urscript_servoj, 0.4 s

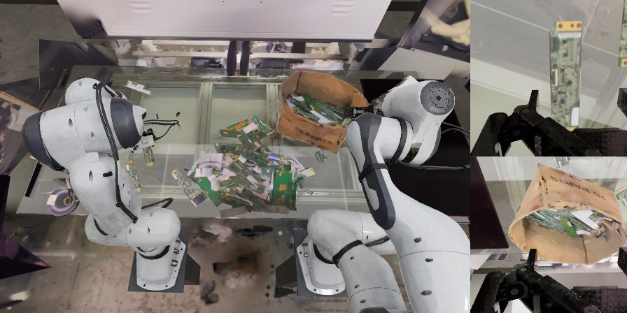R joints -6 -63 -6 -161 -1 128 -11, 351 -366 397, 49 0 -87, 0 100 0, 88. L joints -1 8 17 -151 -8 159 1, 408 438 47, 0 0 -100, -36 93 0, 85. Camera -179 24 1129, 46 1 -89, 2 -100 0
servoj([-0.0996, -1.0972, -0.1008, -2.8051, -0.0256, 2.2254, -0.1952]) # right
rq_move(0) # right
servoj([-0.0151, 0.1434, 0.3035, -2.6341, -0.1407, 2.7680, 0.0093]) # left
rq_move(7) # left

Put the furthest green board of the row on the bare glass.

servoj([0.0139, 0.2652, 0.2297, -2.6061, -0.2555, 2.8595, 0.0743]) # left
rq_move(63) # left
